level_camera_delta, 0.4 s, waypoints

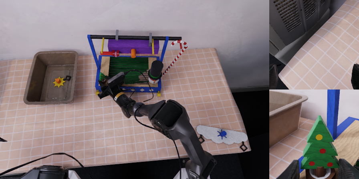R -140 773 420, -61 25 75, 78 3 62, 38. L -556 584 75, -52 73 43, 65 2 76, 80. Camera 856, 2 90 43, 100 -2 0

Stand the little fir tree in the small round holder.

R500500500501500499520 L500500500500500500501
